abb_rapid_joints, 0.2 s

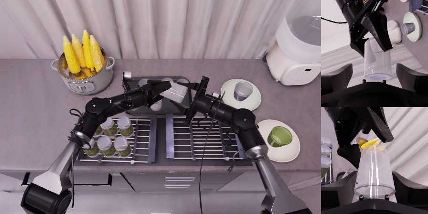R joints 12 87 -78 79 42 57, 395 -65 305, 58 79 -18, 69 -37 62, 58. L joints -21 99 -92 -85 46 15, 394 -18 322, 39 -92 -9, 25 20 -95, 85. Camera 10 -11 859, 51 1 -86, -1 -100 -1
T_ROB_R: MoveAbsJ [11.7,86.5,-78.1,78.8,41.5,57.4], vmax, fine, tool0;
T_ROB_R: g_MoveTo 57.7;
T_ROB_L: MoveAbsJ [-20.5,99.0,-91.9,-84.9,46.4,15.3], vmax, fine, tool0;
T_ROB_L: g_MoveTo 85.5;

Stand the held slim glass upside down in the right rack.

T_ROB_R: g_MoveTo 43.6;
T_ROB_L: MoveAbsJ [-21.6,101.6,-94.1,-84.9,44.5,15.1], vmax, fine, tool0;
T_ROB_L: g_MoveTo 85.3;
